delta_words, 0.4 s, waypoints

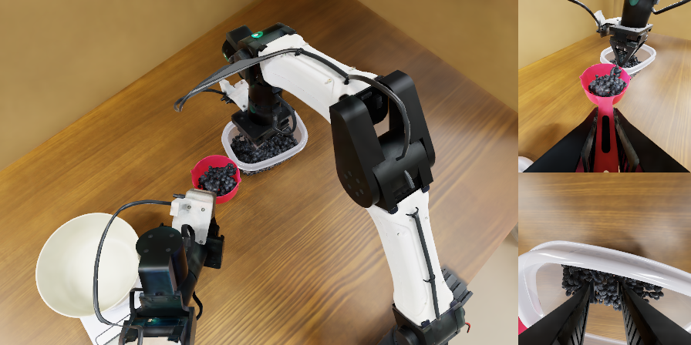R 1 697 401, -6 100 -6, 75 8 65, 28. L -94 649 232, 17 47 87, 98 2 -20, 19. Camera 745, 0 90 43, 100 0 0

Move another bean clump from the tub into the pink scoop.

R left 6 down 20 near 9 tipnear 3 ccw 1 open 1 L right 2 down 15 near 4 tipright 1 close 19
